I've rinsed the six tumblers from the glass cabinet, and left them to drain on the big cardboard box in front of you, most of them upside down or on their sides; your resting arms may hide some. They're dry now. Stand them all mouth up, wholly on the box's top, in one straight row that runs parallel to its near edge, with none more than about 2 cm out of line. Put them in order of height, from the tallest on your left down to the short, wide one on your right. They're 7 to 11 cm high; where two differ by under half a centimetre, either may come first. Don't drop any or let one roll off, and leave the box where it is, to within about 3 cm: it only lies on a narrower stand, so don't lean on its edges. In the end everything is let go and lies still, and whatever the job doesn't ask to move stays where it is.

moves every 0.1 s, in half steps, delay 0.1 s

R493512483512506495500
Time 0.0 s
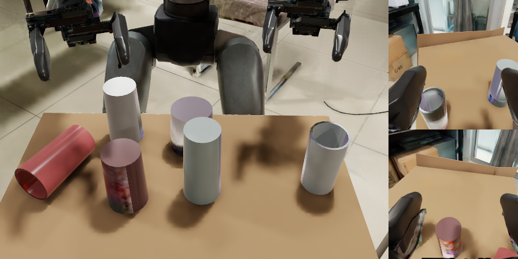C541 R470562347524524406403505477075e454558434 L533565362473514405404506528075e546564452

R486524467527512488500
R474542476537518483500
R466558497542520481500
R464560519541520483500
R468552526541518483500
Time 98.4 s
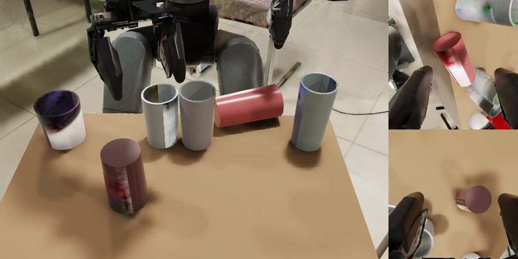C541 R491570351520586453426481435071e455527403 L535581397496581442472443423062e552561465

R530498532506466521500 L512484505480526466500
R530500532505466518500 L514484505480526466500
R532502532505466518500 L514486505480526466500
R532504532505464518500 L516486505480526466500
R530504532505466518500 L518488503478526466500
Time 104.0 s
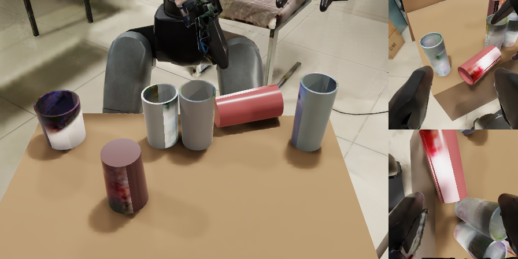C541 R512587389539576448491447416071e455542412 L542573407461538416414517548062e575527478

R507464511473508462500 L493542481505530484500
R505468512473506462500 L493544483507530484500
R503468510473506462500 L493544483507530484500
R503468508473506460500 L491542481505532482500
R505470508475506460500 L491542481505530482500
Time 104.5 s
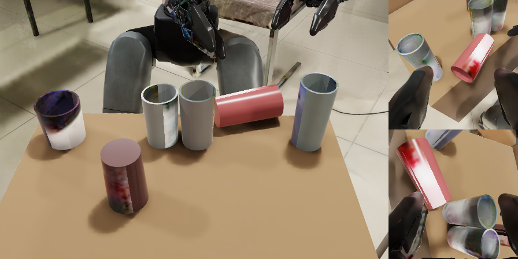C541 R510581389550552430469435430071e445546420 L539580402446545429431525568062e576533470

R504472504475506460500 L491542481505530484500
R502476498475508462500 L493542481505530484500
R503478492475508462500 L494542479505532484500
R505482490477508462500 L494540479503532484500
R505486490479508464500 L493536481503528484500
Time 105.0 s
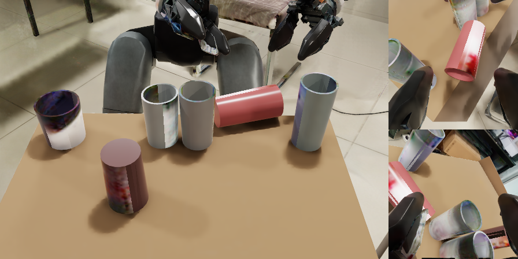C541 R509576386553520417445434449071e442549426 L536589397436554446455531584062e576540461

R506490494480506468500 L495530484503524486500
R506492498484504475500 L497524486503520488500
R506496504491500483500 L499514488500512494500
R506496506495500488500 L501510488498510496500
R506498504495500486500 L499506486498510496500
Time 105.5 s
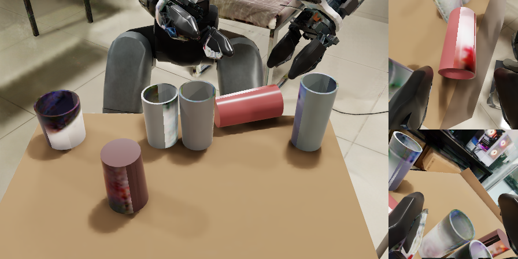C541 R509575383551503414434438458071e444551429 L536594395433560456469532590062e574544455

R506498504493502483500 L497506482498512496500
R506498502493502483500 L497506482498512494500
R504496502491502483500 L497508482498512494500
R504498502495500488500 L499502484498506496500
R504500506498500494500 L501498488
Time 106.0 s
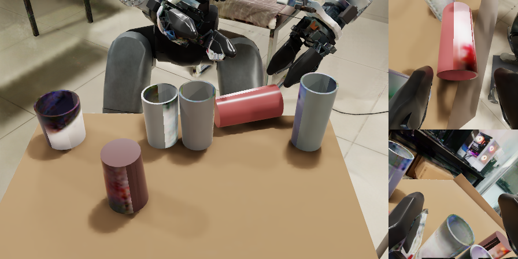C541 R509574382549493413428441464071e445553429 L535597394432563462478532592062e573546452

R505500508 L503494490
R507500511 L503492488
R507500511 L501492488
R507500511 L501492488
R507498511 L501492490
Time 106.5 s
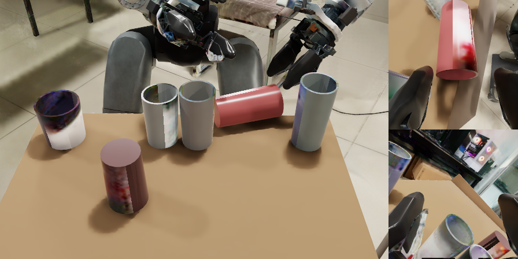C541 R508574382548493413427441465071e446553430 L535597394433563462478533592062e573546451

R505498508 L501494492
R504500506 L500494494
L500496494
L500498496
hold
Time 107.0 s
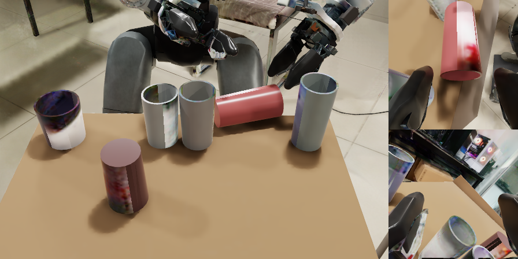C541 R509574383549493413427442463071e446553430 L535596392433563461477533592062e573546451

hold
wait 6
R500496500491496511500 L504488506
R502492500482492525500 L507476513
R502488500475490534500 L510462521
R502488500475488536500 L510458523500500498500
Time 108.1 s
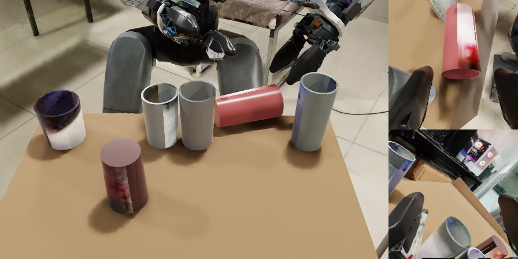C541 R509573383553492415435432466071e445552428 L536593394433563461478533592062e575542453

R502488500475488536500 L512452525501496492500
R502488500475490536500 L510450525501494486500
R502488500475490538500 L502466530504492480500
R502488500475490538500 L489482533504492480500
R500488500473490538500 L481512513504492480500
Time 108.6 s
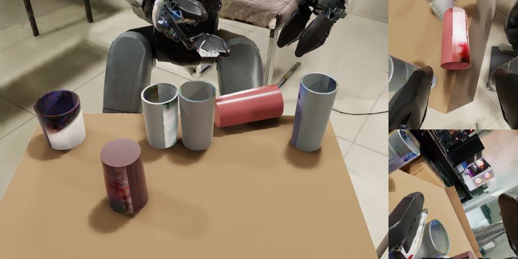C541 R510571384562493422459412476071e442548425 L538585401441570460478533592062e579534457

R500488500475490536500 L481528491504492480500
R500492500482494525500 L487530487503494484500
R500492498484494521500 L497532490505496482500
R500492498487494519500 L499526486505496484500
R500490498484494521500 L495522482505498484500
